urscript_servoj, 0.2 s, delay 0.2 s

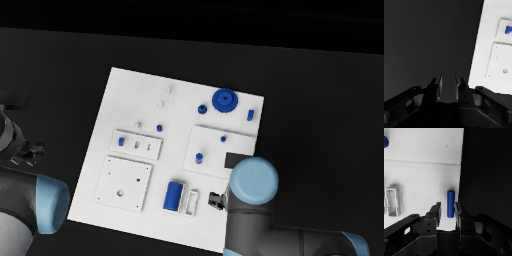R joints -182 -81 131 -140 -90 3, 419 -128 50, 0 1 -100, -8 -100 -1, 23. L joints -189 -89 118 -119 -90 -9, 470 311 165, 0 0 -100, 0 -100 0, 21. Camera 248 -43 1069, 32 2 -95, 8 -100 0
servoj([-3.1744, -1.4184, 2.2929, -2.4416, -1.5677, 0.0445]) # right
rq_move(186) # right
servoj([-3.3024, -1.5460, 2.0522, -2.0793, -1.5692, -0.1564]) # left
rq_move(193) # left

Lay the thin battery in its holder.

servoj([-3.1871, -1.4004, 2.3067, -2.4738, -1.5685, 0.0323]) # right
